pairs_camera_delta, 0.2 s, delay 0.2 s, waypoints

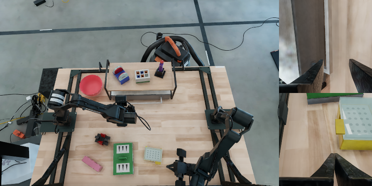R 156 395 890, -76 17 63, 14 -90 42, 0. L -95 86 1021, 14 -22 96, 2 97 22, 33. Camera 1029, -3 -43 -90

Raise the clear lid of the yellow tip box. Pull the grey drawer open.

R: position x=+0 y=+0 z=-1 rotation rx=-0.1 ry=-0.2 rz=-0.1 | L: position x=+3 y=-1 z=+3 rotation rx=+1.0 ry=-1.8 rz=+0.3 grip=-1
